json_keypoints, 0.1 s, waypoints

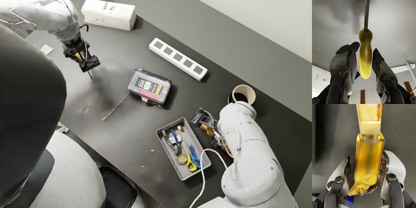R 464 -272 27, 0 0 -100, 100 -5 0, 44. L 384 337 121, 0 0 -100, -93 37 0, 18. Camera 154 -204 961, 28 21 -94, 60 -80 0
{"right": {"points": [464.0, -272.7, 147.4, 432.1, -270.7, 27.4, 496.1, -273.9, 27.4]}, "left": {"points": [384.2, 337.5, 240.6, 366.0, 344.4, 120.6, 401.8, 330.1, 120.6]}}

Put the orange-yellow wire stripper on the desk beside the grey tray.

{"right": {"points": [464.2, -271.3, 140.2, 454.6, -270.2, 20.2, 474.6, -271.2, 20.2]}, "left": {"points": [383.8, 337.6, 240.9, 374.2, 341.0, 120.9, 392.8, 333.6, 120.9]}}
